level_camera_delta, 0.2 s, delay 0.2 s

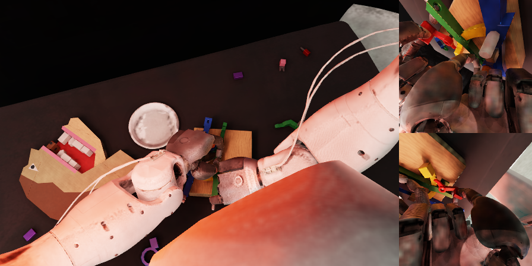R 72 725 125, -3 100 4, 97 4 -23, 5, tips -45 -86 191, -45 -100 193, -28 -77 96, -8 -81 89, 9 -88 81. L 52 738 226, 51 86 2, -5 0 100, 0, tips -45 90 186, -45 96 188, -29 79 95, -10 81 92, 9 87 82. Camera 801, 0 93 37, 100 0 0

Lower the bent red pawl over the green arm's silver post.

R499503500500503499495t500500500i500501500m500500500 L499502500500500501500t500500500i500500500
